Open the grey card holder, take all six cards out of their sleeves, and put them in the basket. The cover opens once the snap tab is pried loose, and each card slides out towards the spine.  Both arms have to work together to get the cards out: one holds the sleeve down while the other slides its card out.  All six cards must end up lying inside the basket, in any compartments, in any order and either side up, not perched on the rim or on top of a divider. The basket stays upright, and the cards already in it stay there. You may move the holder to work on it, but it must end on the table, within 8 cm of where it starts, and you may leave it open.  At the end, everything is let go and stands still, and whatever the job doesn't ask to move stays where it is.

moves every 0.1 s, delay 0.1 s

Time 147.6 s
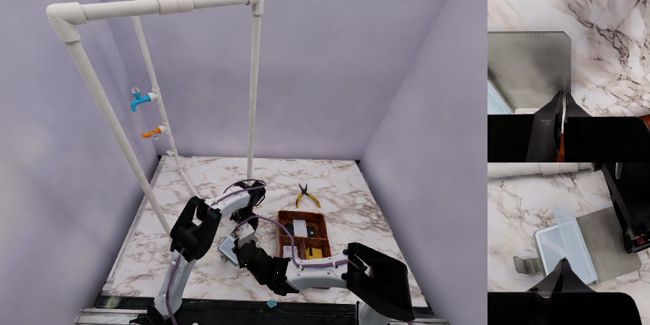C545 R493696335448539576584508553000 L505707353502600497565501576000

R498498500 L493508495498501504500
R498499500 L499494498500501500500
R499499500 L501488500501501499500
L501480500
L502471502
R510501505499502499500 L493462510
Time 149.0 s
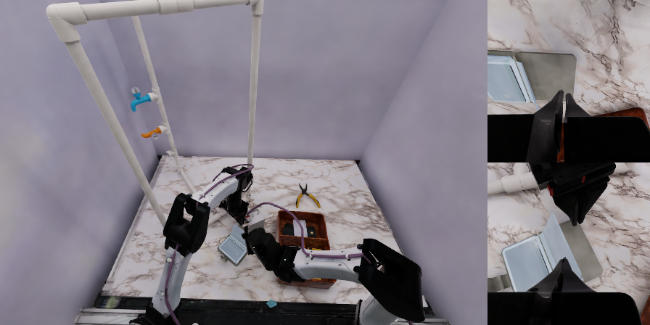C545 R503692345457540581589506545000 L493696360501600495563504578000

R489514464497484495500 L478469483503503498500
R483512458497482496500 L484475483503503498500
R476515454497480496500 L489481483503503498500
R473518457497480497500 L490485486503503498500
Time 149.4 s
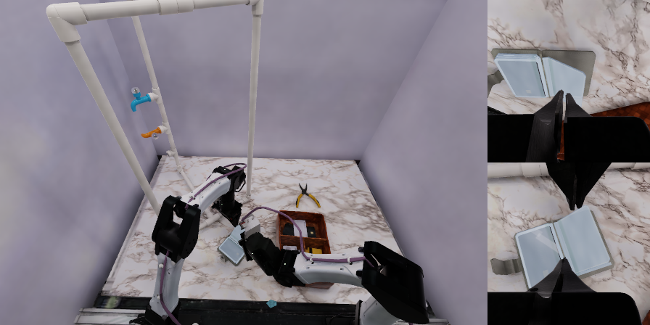C545 R499693338449542575583504555000 L487692356501600494563504577000

R473520461498481497500 L491485489504502498500
R480528471498485497500 L490485486505502497500
R486535481498489498500 L489488481506502497500
R492530489498493499500 L489492473506502497500
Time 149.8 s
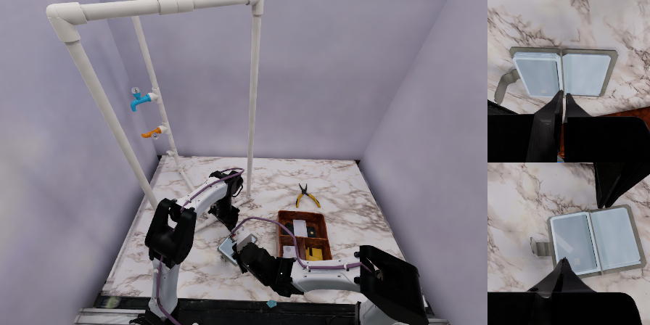C545 R492696329439544566574503567000 L484693350500600492564506577000

R496522492498495499500 L491494473506501497500
R499516492499496500500 L496494482506501496500
R500514492499497499500 L501497489506501496500
R501515492499497499500 L504500493506501497500
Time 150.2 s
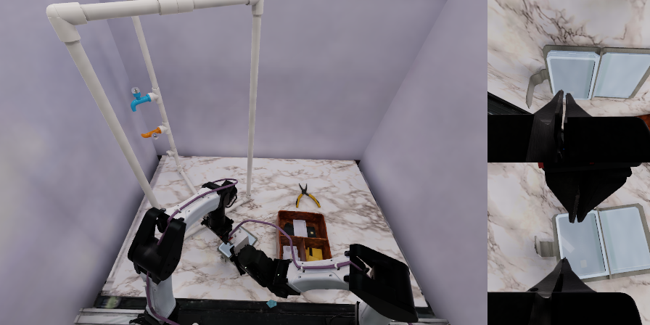C545 R491698329437544564573504568000 L478695340499600492564507577000

R502517492498497498500 L505501493506501497500
R502516492498497498500 L505497495506501497500
R501513493498498498500 L506495499506500497500
R500506496 L507494502506500497500
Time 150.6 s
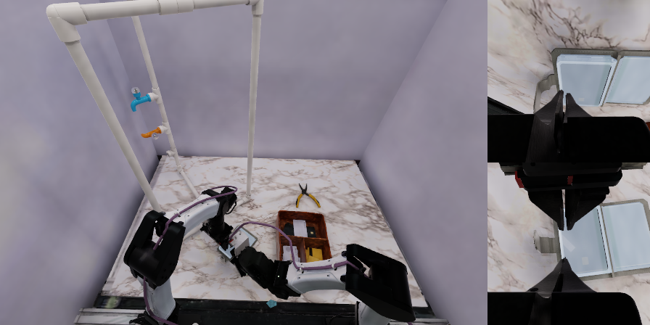C545 R491701328437545563572504569000 L478699336500600492565506576000

R499500498 L507496501505500497500
L506497500505500497500
L506497500505500497500
L506496501505500497500
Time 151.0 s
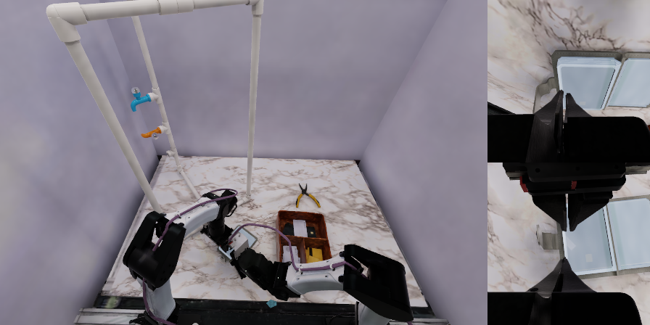C545 R491702327436546562571504570000 L478701335500600493565505576000

L507494502505500497500
L507491504505500497500
L506489504505500497500
L505488504505500497500
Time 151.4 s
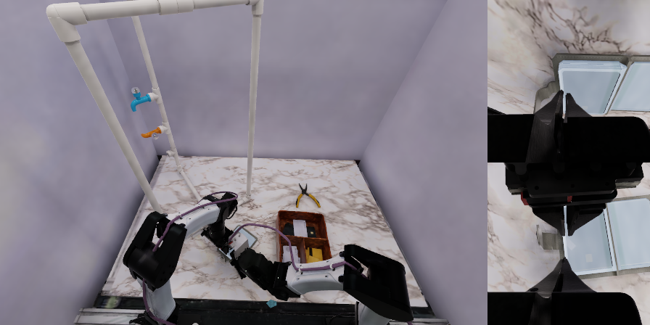C545 R491702327436546562571504570000 L479703334500600494565505576000

L505488504504500497500
L505488503504500498500
L504489503503501498500
L503492502
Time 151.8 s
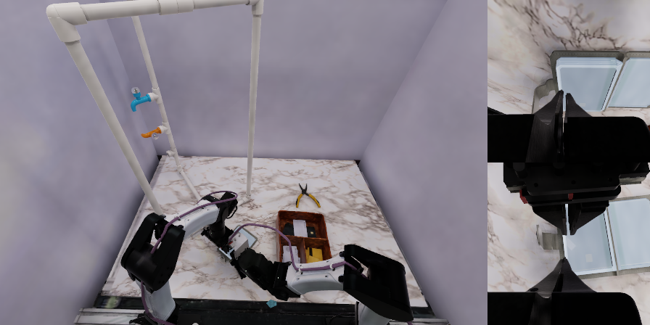C545 R491702327436546562571504570000 L479702334502600496565502576000

L501495502
L501498502
L500498502
L500498502
L500498502
L500499502
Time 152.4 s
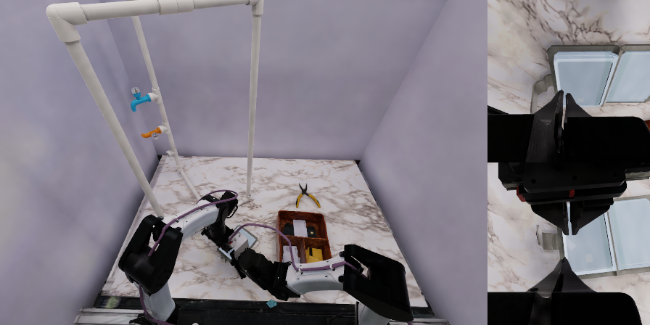C545 R491702327436546562571504570000 L480700335502600497565501576000

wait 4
R501502500 L500504500
R501505500 L501506499
R501508500 L501509499
R501510500 L501512499
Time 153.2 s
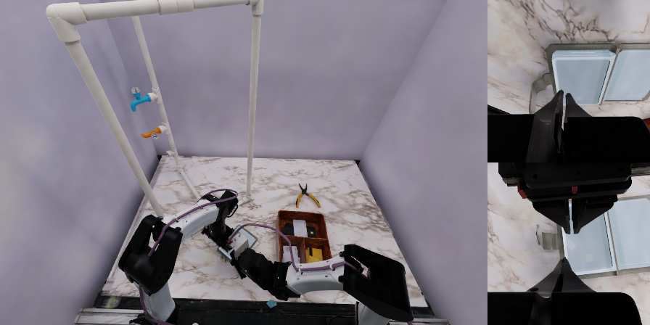C545 R491702327436546562571504570000 L480700335503600498565500576000

R501512500 L501514499500499500500
R500513500 L501517498
R499511500 L500516497
R498509501 L499515495
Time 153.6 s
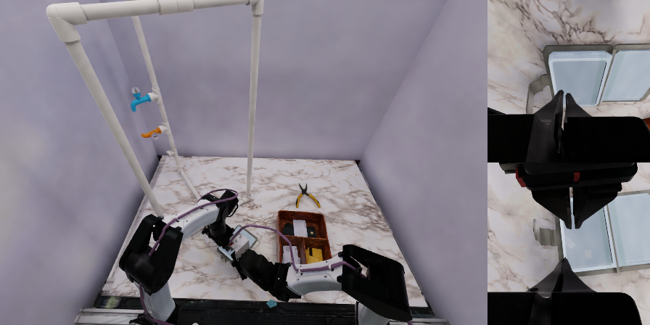C545 R492704326437546562571503570000 L480700336503600499565499576000

R497505501 L498514493
R497504501 L498513493
R498505501 L498513493
R498505501 L498513493
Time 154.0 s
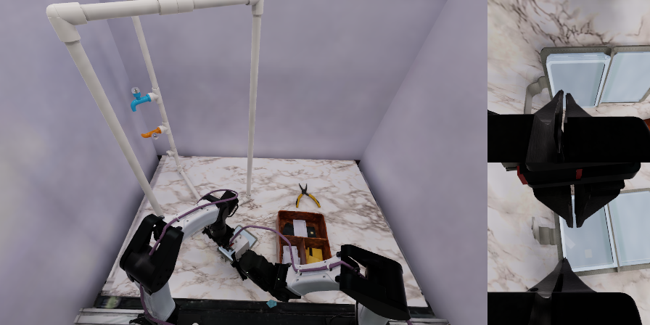C545 R492705326436546562571504570000 L481701336503600499565499576000

R498505501 L499511494
R499504500 L500507497
R500502500 L501502500
R501503499
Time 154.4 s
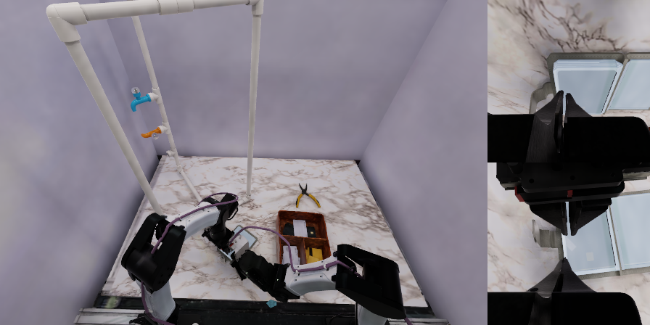C545 R491705327436545562571504570000 L480704334502600497565501576000

R502503499
R502503499
R502502499
R502502499
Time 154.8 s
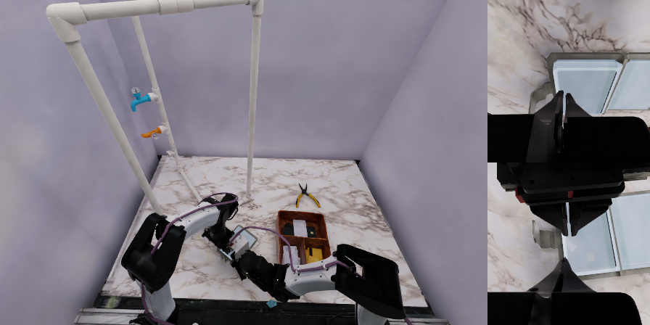C545 R491705327436545563571504570000 L480704334502600497564501577000

R502502499
R502502499
R502502499
R502502499
R502502499
R502502499
R502502499
R502502499
R502502499
R502502499
R501502499
R509515496498499494500 L500501500
R516527492496498489500 L499502500
R518530491495498488500 L499502500
R518530492495498488500 L499503499500500501500
R518529492495498488500 L499503499
R518529491495498488500 L504502508502500500500
R518529492495498488500 L509501514504500498500
R517529492495498488500 L510500516504500498500
R517528492495498489500 L513500520504501498500
R517528492495498489500 L515500523505501498500
R517528492495498489500 L513500521504501498500
R517528492495498489500 L511500519504501499500
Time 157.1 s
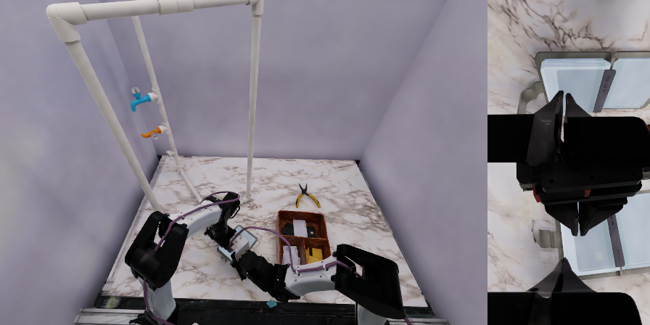C545 R491706327436544563571504570000 L482704336503600498565500576000

R517528492495498488500 L510500518504501499500
R517529492495498488500 L510500519504501499500
R517529492495498488500 L510500519504501499500
R517528492495498488500 L510500519504501499500
